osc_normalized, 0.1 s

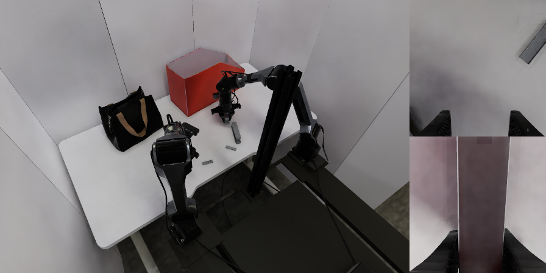R 357 -145 34, -6 -7 -100, -38 -92 8, 27. L 241 151 87, 8 -23 -97, -93 -37 1, 39. Camera -331 437 992, 53 -35 -78, -55 -84 0

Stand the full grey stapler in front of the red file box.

[0.039, -0.084, 0.002, -0.002, -0.003, 0.106, 1.00, 0.000, 0.000, 0.000, 0.000, 0.000, 0.000, 0.21]
